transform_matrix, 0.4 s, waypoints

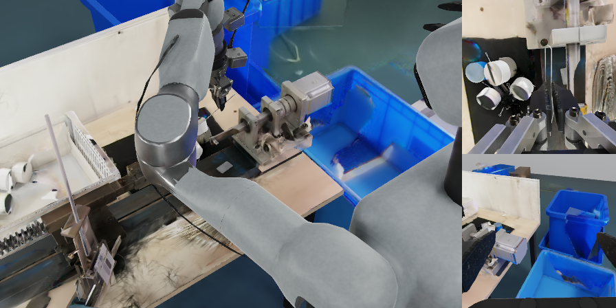R 420 -457 392, 89 36 -27, 38 -93 -1, 100. L 619 -17 205, 3 -14 -99, -100 1 -4, 4. Camera -205 541 1077, 56 -40 -72, -58 -81 0
right matrix: 0.248 0.376 0.893 0.420 0.095 -0.927 0.363 -0.457 0.964 -0.005 -0.266 0.392; gripper: 0.100
left matrix: -0.017 -0.999 0.035 0.619 -0.989 0.012 -0.144 -0.017 0.144 -0.037 -0.989 0.205; gripper: 0.004

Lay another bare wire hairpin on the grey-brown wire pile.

left matrix: -0.058 -0.981 -0.187 0.468 -0.998 0.058 0.008 0.018 0.003 0.187 -0.982 0.197; gripper: 0.000
